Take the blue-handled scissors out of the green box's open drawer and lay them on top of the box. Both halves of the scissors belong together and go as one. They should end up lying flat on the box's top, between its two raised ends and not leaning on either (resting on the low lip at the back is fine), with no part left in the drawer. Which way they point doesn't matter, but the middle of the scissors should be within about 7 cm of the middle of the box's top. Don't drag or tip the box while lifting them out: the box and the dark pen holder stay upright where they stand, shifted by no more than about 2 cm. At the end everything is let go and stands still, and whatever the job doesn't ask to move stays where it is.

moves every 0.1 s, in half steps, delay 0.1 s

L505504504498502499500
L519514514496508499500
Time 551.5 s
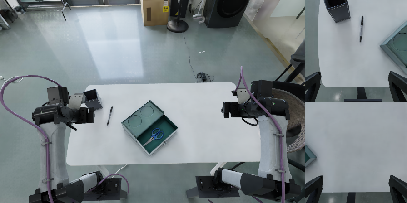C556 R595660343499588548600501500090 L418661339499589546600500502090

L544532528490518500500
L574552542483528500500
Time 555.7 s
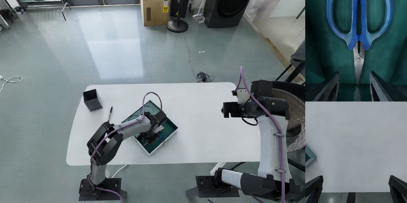C556 R595660343499588548600501500090 L494726333493600502567506426040

L511530506
L509522504
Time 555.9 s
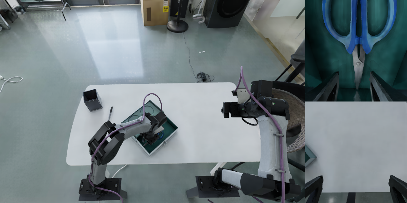C556 R595660343499588548600501500090 L494728333493600502567506426040

L508522503
L506522502
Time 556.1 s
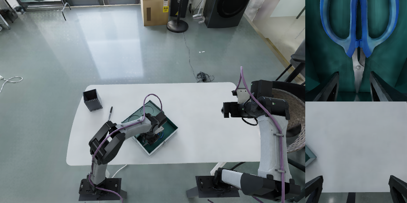C556 R595660343499588548600501500090 L494729333494600502567506426040

L507526500
L507524500
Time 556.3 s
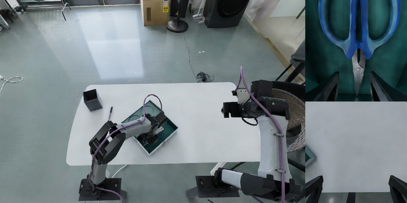C556 R595660343499588548600501500090 L494730333494600502567506426040

L507518500
L506512502
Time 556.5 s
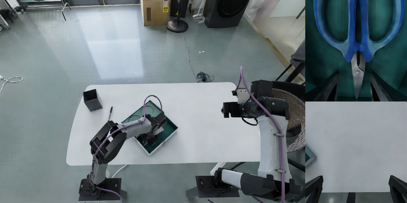C556 R595660343499588548600501500090 L494731333494600502567506426040

L506510502
L504510501
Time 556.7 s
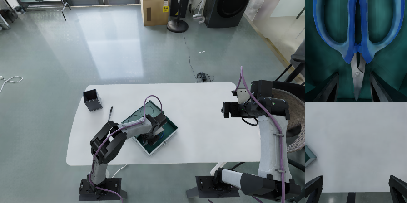C556 R595660343499588548600501500090 L494731333494600503567506426040

L504510501
L503508500
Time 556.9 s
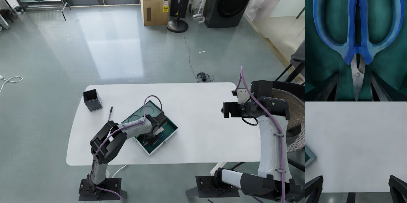C556 R595660343499588548600501500090 L494732333494600503567506426040

L503506500
L503506500
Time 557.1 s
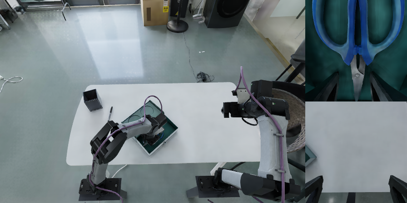C556 R595660343499588548600501500090 L494732333494600503567506426040

L501506498
L500504497
L500504497498500499460
L500504497498500499460
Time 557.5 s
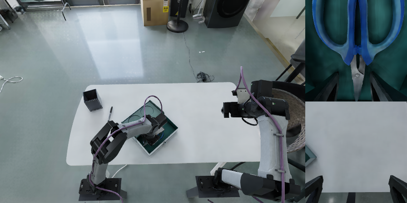C556 R595660343499588548600501500090 L495732333495600503567506426029

L497504500500500500483
L497504500500500500486
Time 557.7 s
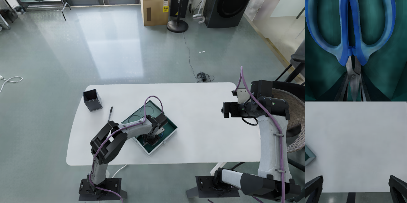C556 R595660343499588548600501500090 L495732333495600503567506426015

L497504498499500502486
L496504499499498502486
L497490498
L501478498
L512452497
L525428496
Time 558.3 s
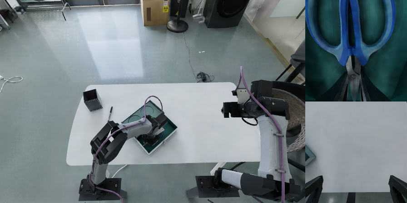C556 R595660343499588548600501500090 L495731333494600503567506426015

L524396498
L516376499
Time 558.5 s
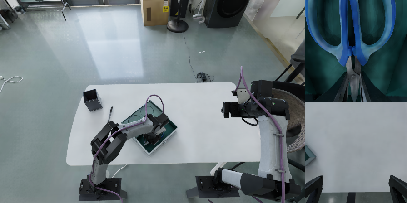C556 R595660343499588548600501500090 L499726333495600504567506426015

L484382515
L463390530
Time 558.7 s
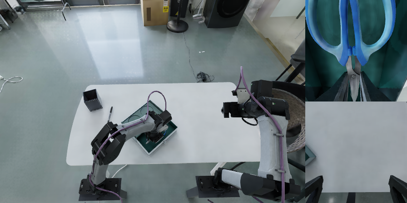C556 R595660343499588548600501500090 L500720334495600503567506426015

L449412549
L437430568
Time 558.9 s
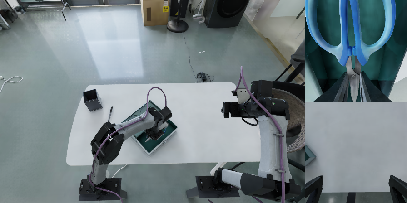C556 R595660343499588548600501500090 L498716336494600503567506426015

L438446574
L458458551502506497490
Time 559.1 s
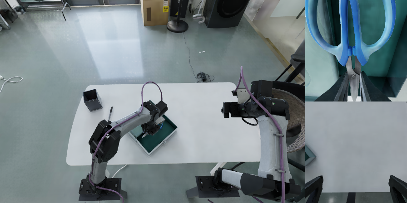C556 R595660343499588548600501500090 L492713344494600502569506428015

L466472547501508498490
L468486543498508499490
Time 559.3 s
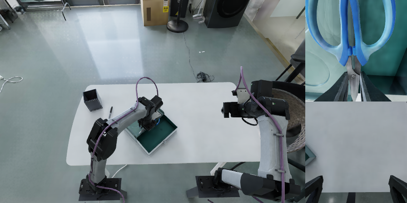C556 R595660343499588548600501500090 L490711347495600503569506428015

L470488547498506499490
L470488547
